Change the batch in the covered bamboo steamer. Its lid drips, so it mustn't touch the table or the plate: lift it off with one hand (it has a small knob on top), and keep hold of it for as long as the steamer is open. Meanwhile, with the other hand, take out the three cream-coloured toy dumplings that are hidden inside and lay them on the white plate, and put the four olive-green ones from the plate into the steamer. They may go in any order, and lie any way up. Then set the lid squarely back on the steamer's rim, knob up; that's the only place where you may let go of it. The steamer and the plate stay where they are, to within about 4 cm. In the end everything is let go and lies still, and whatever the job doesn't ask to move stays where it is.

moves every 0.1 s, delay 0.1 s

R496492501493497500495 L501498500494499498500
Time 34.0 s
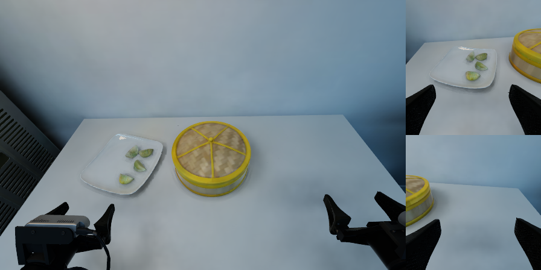C546 R577599294500526597600492502100 L430601292499535594600508498100

R491485502486495500495 L502496499488498495500
R487476505482493500492 L503493500483497493493
R486473507481493499494 L503491501482497492493
R483473511481492499491 L503491503482496492493
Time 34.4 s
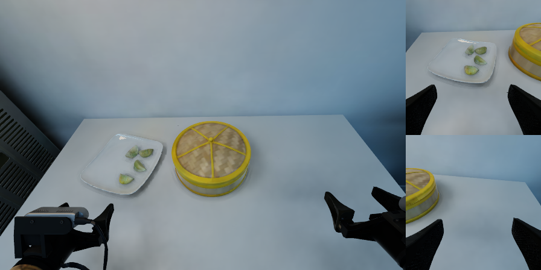C546 R573593295494543590599493510091 L430600292499549587600503499093

R481474514481491498494 L504491504482496492500
R479476518481491497492 L504492507482495492495
R478477521481491497494 L504492509481494492500
R477479523482492497491 L503493511481493492494
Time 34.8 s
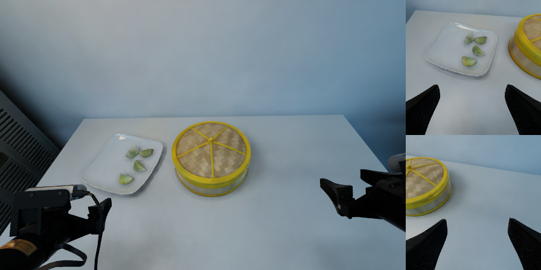C546 R567586300486560579598495521081 L431598293500564577600496503088

R475481525483492496494 L503493513481493494495
R472485525485491496493 L503494516482493494494
R471488526486492496495 L503495518482493494500
R471491526487492496493 L503498520482493495494
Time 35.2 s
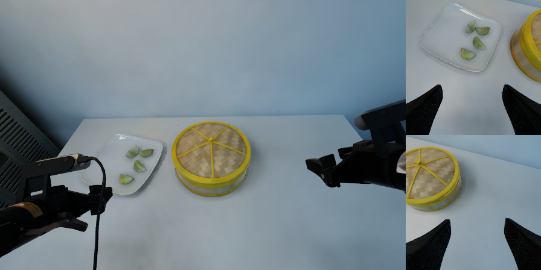C546 R557580309482576563595496532070 L432596298500580560599490513079

R470493526488493497495 L504499522482493495495
R469496525489493497494 L504502525482491495493
R467498525490493497495 L504504528482491495495
R467500524491493497494 L504507530482491495494
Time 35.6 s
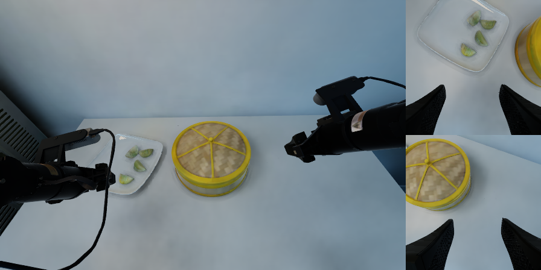C546 R549580317481584551592497539063 L432596305500590544597489522071

R466502523491493497500 L505509531483491496495
R466504522492493497494 L505513530484491496494
R466506521493493497500 L505514529485491497500
R466508519494493497495 L505517528487492497495
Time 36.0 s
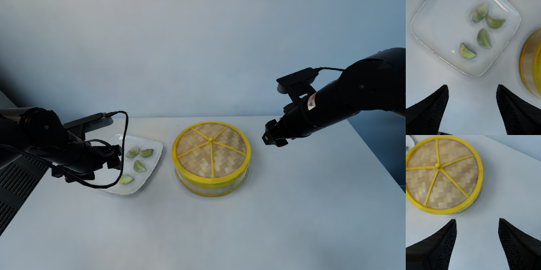C546 R537581325480589541589498546056 L433599315500596526594491534064

R465509519494493497500 L506518528488492497500
R465510518494493497495 L506520527489492498495
R465511517495493498500 L506521526489492498500
R465513515496493498495 L506523525490493498495
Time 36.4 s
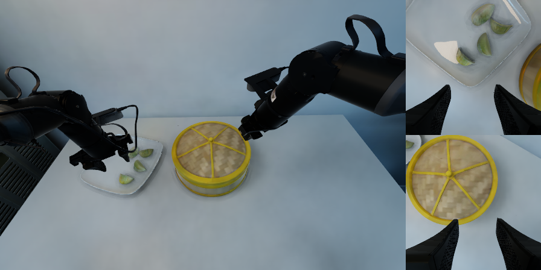C546 R526585332481592534585499553050 L434605325500599514590495543058

R465514514496494498500 L505523524490494499500
R476509509497496499500 L505516515493496499500
R479508507498496499500 L505515513495496499500
R480507506498496499500 L504514511495496499500
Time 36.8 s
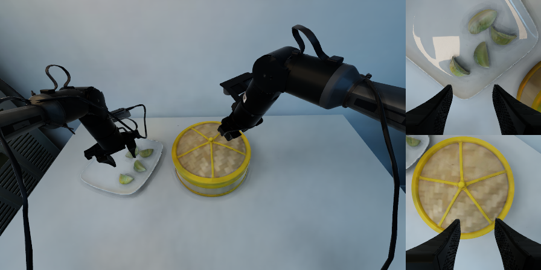C546 R515591336480594528582500558046 L434613333499600505587498549054

R480507507499496499500 L504515513495496499500
R485505505499497499500 L504512509496497499500
R488504504499498500494 L504510507497497499495
R489503504500498500494 L504508506497498499495
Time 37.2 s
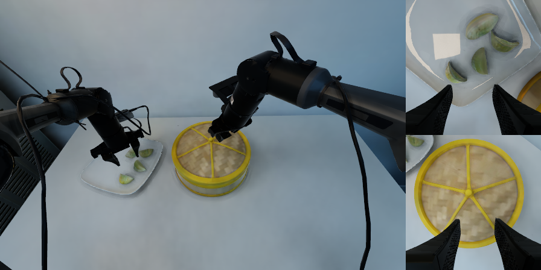C546 R510593338481595526580500560045 L434616336499600502586500551052

R489503503 L504508506497498499500
R490503503500498500500 L505507505498498499500
R490502504 L505507505498498499500
R490501504 L505507505498498499500
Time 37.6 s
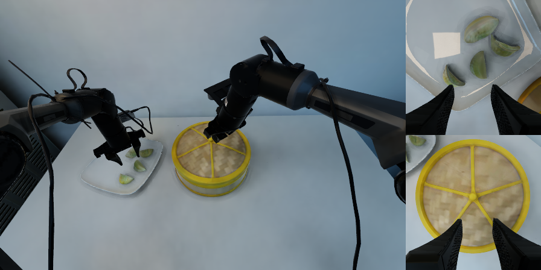C546 R507596338481595525579500561041 L434619338499600500585501553049

R490501504500498500500 L504507506
R492500503 L504506504
R495498502 L504504502
R498498500 L504502502
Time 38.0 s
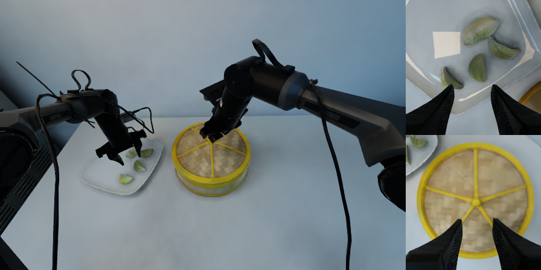C546 R505597339480595525578500562041 L434620339499600499584501554049

R498497500 L504501502
R499498500 L504502501
R499497500 L504502501
R499498500 L504501501
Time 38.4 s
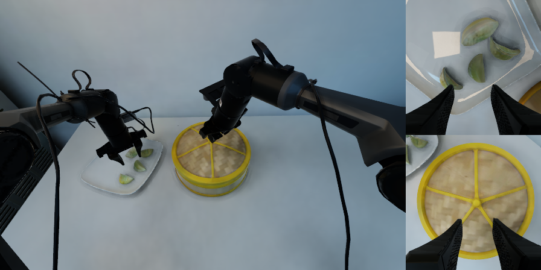C546 R505596339480595525578500562041 L435621339500600499584501554049

L502500501
L501500500
hold
hold
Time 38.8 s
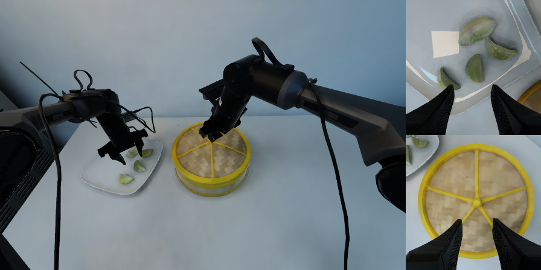C546 R505596339480595525578500563041 L436621339500600499584500554049

hold
R495508507 L500512502499501500500
R491515512 L500521505499502500500
R492514511 L500520505
R493515510 L500519505501503500505
R493513510 L501518504502503500505
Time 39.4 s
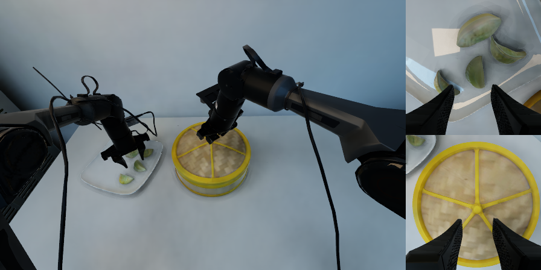C546 R503601341482596523578500563041 L436626340500600496584502554050

R493512510 L500518503501503500500
R494511509501500501500 L500517501
R496507507 L500512500
R497505506 L500511499
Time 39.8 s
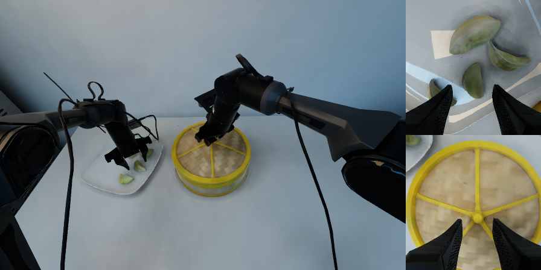C546 R502605343482596522578500563041 L436631341500600497585501553053

R497505506 L500511499
R496505507 L500511499
R496507507 L499512499
R496507506 L499512499
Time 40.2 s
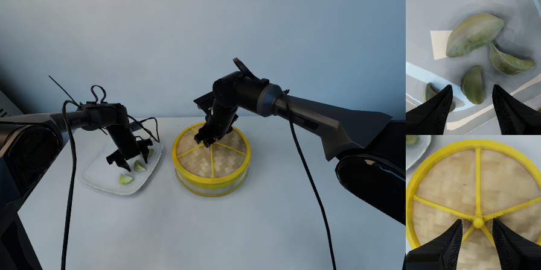C546 R501607344482596522578500563041 L436633341500600497585501553053

R497504505 L500509499
R498502504 L500506499
R499500503 L500503499
R499501503 L499503498
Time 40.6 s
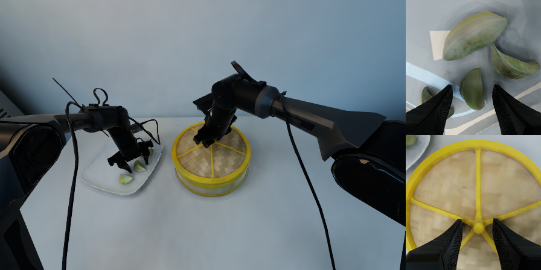C546 R500609345481596523578500563041 L436635341500600497585501552053

R499501503 L499503498
L499502499
hold
hold
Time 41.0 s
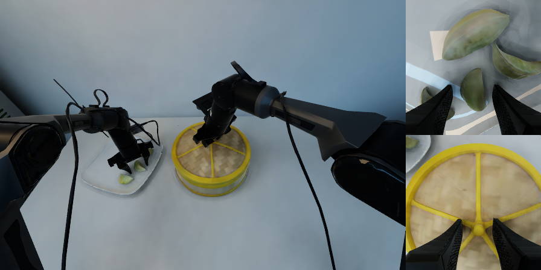C546 R500609345480595524578500563041 L436636341500600497586501552053

hold
hold
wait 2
R500500500500501500460 L500500500500500500460
R501500500500501500460 L500500500500500500460
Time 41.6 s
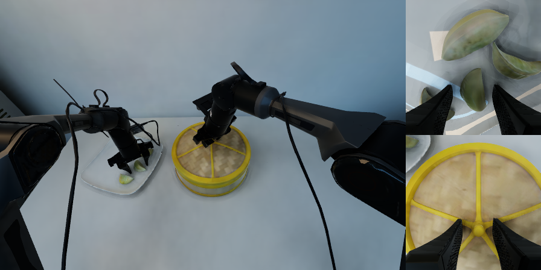C546 R500609345480595524578500563025 L436636341500600497586501551039

R501500500500501500476 L500500499500500500462
R501500500500500500482 L500500499500500500473
R501500500500500500482 L500500499500500500473
R501500500500500500482 L500500500500500500473
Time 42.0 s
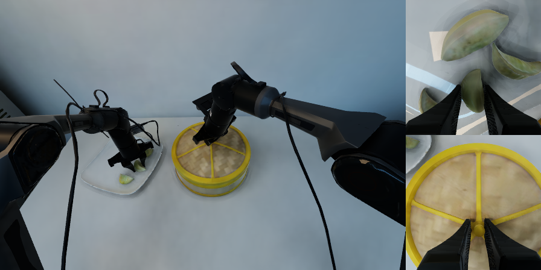C546 R500609345480595524578501563018 L436636341500600498586501551029

R501489500 L500492499
R501478500 L500484499
R511472498500502500490 L501475499500501500490
R521467497500504500490 L502469500501502500490
R532470496501506501490 L504465502503505500490
R539474495502508501490 L505465503504507499490
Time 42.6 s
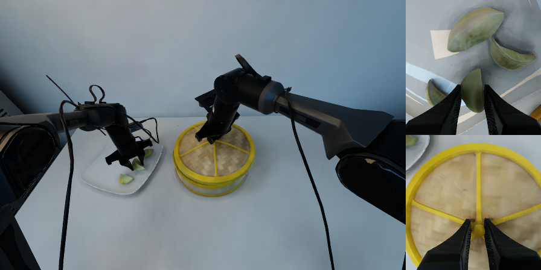C546 R503605344482596522579501561018 L436631340501600497586501551029

R542480494502508501490 L508465502505509499490
R541482495502509502490 L511466500505510499490
R540482497503509502490 L515468499505510499490
R539481498504509502490 L517469498505509498490
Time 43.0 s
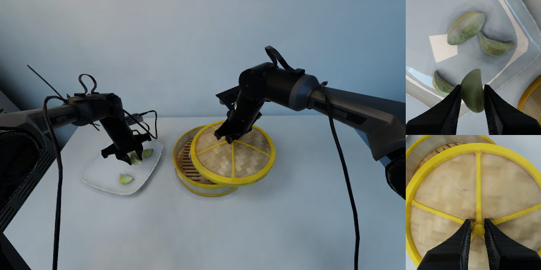C546 R518602341486597521584501554018 L438622339501600501590499543029

R539482497504509502490 L520472497505509498490
R539482497504509502490 L522474495505509499490
R540483497504509502490 L523477494505509499490
R540483497504508502490 L524480492505509499490
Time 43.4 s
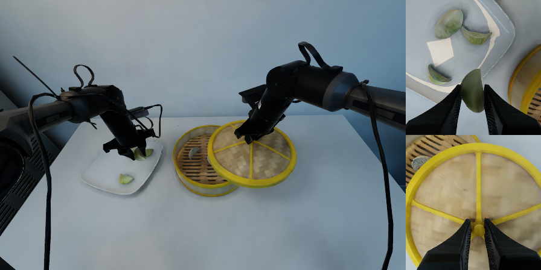C546 R533600338488597523590501544018 L445614338503600507595495532029

R540483497504508501490 L524484490504509499490
R539484497504508501490 L525486489504509499490
R539484497505508501490 L526487489504509499490
R539484497505507501490 L526488490505509499490
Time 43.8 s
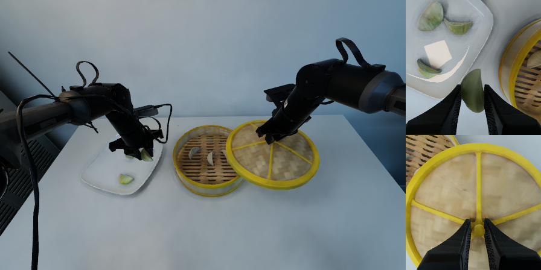C546 R545598336491597524594500535018 L452611334504600508597494523029

R540484497505507501490 L527489492506509499490
R540485496504507501490 L527490493506509499490
R539485496504507501490 L525491494506508500490
R539485496504507501490 L523491494506508500490
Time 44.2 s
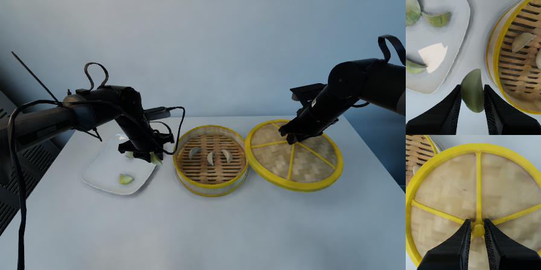C546 R561596334493596526597500524018 L462609330507599512599492511029

R525487498504505501490 L515492497505505500490
R523488497504504501490 L507493501504502500490
R522488497504504501490 L501493503
R523487498504504501490 L500494503
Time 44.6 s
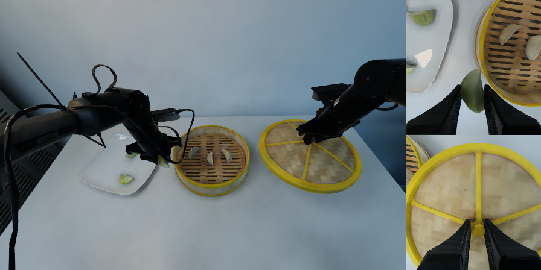C546 R569596332494596527598501519018 L466608328508599513599491507029

R516488500504502500490 L500494503
R513488500503502500490 L500494503
R512489500503502500490 L500495503
R512489499503502500490 L500496502
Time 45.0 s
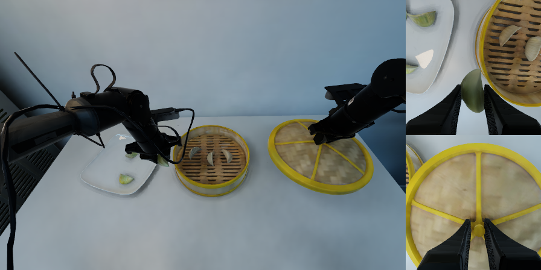C546 R575595332495596528599501514018 L466608329507599515599492507029

R510489499503501500490 L501497502
R509489499503501500490 L501498502
R509489498503501501490 L501499502
R509490498 L501499502
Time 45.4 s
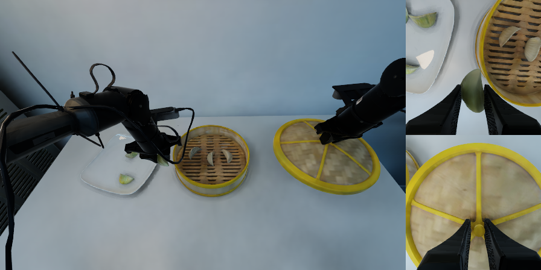C546 R578594331496596528599500512018 L466607329507599515599492507029

R507490499 L500499502
R504490500
R502490500
R500490500
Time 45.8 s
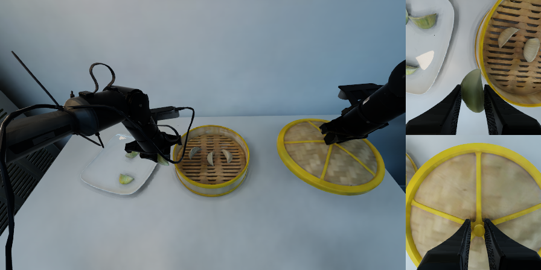C546 R581594331496596529599501511018 L466607329507598516599492507029

R500490500
R500490500
R500490500
R500492500
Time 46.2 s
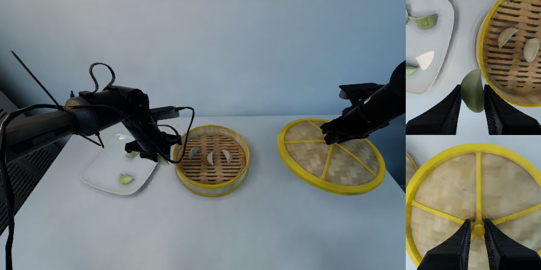C546 R581594331496596529599501511018 L466607329507598516599492507029

R500494501
R500496501
R500497501
hold
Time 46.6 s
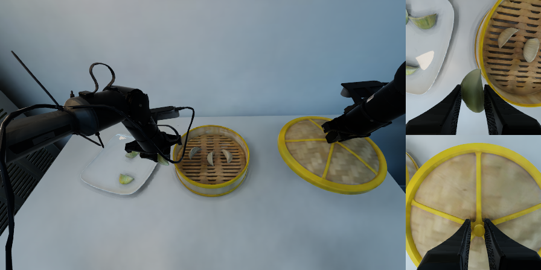C546 R581592331495595530599501512018 L466607329507598516599492507029

hold
hold
hold
L513500501498503501490
L525500502496506503490
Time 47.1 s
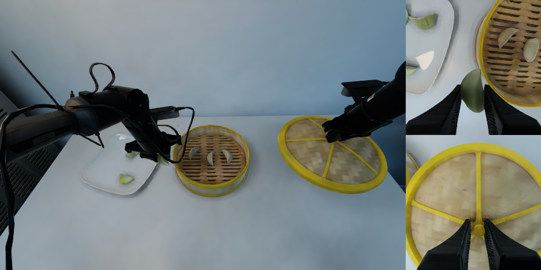C546 R581592331495595531599501512018 L466606329507598516599491507029

L534502501495509504490
L537504499494509504490
L536511498494509504490
L535516498494509504490
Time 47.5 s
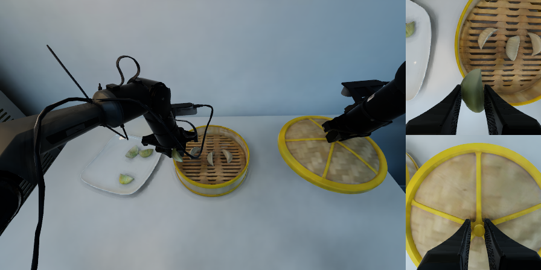C546 R581592331495595531599501512018 L478606332507599513600493497029

L528526498493510505490
L521533497492510506490
L513539496491510506490
L508542496491511506490
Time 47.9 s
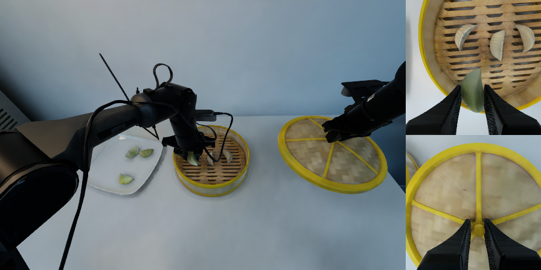C546 R581592331495595531599501512018 L488614333504600507599497487029

L504540495492508505490
L503537495494506504490
L502530496496503502490
L502526497497502501490
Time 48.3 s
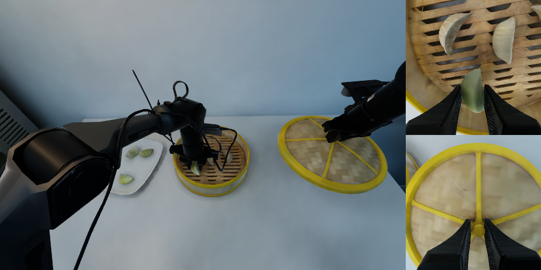C546 R581592331495595531599501512018 L489626332499600500598501479029

L500518496497501501516
L499512494497501501516
L499508493497501501512
L499507493
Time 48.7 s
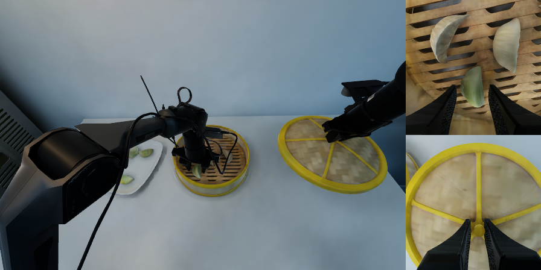C546 R581592331495595531599501512018 L489629333499600500598501478043

L499507493
L499507493
L500495494
L501482496499500500500
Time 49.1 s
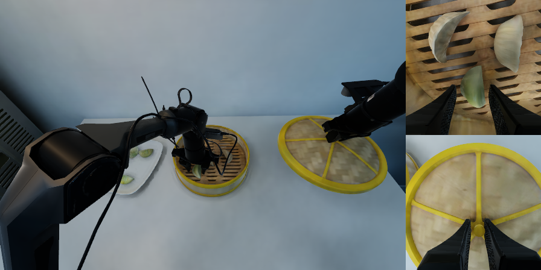C546 R581592331495595531599501512018 L489630333499600499597501477043

L505471502503500499500
L510462508507500497500
L517462516510500495509
L521466520512500495509
